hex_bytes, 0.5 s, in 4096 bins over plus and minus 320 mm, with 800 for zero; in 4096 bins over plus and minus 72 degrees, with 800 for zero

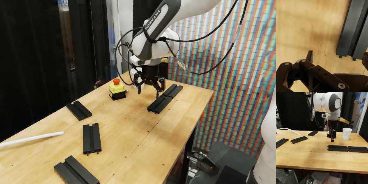R 49 441 783, -3 100 0, 92 3 -39, 88. Camera 508, 0 47 88, 100 0 0

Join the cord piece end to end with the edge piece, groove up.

4EE6218037FE7F9600000
